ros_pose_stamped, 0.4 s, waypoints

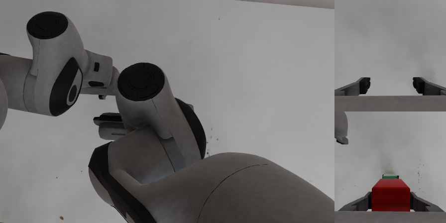R 370 -11 167, 0 0 -100, 0 -100 0, 48. L 494 164 117, 0 0 -100, -1 -100 0, 77. Camera 140 -59 898, 38 2 -93, 5 -100 0
right_pose: {position: {x: 0.3695, y: -0.0111, z: 0.1671}, orientation: {x: 1.000, y: -0.001, z: 0.002, w: 0.002}}
right_gripper: {position: 0.0475}
left_pose: {position: {x: 0.4937, y: 0.1639, z: 0.1170}, orientation: {x: -1.000, y: 0.004, z: 0.001, w: 0.000}}
left_gripper: {position: 0.0768}

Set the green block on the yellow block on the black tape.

right_pose: {position: {x: 0.3645, y: -0.0094, z: 0.1364}, orientation: {x: 1.000, y: -0.012, z: 0.001, w: 0.002}}
right_gripper: {position: 0.0039}
left_pose: {position: {x: 0.4932, y: 0.1630, z: 0.1180}, orientation: {x: -1.000, y: 0.003, z: 0.001, w: 0.000}}
left_gripper: {position: 0.0780}
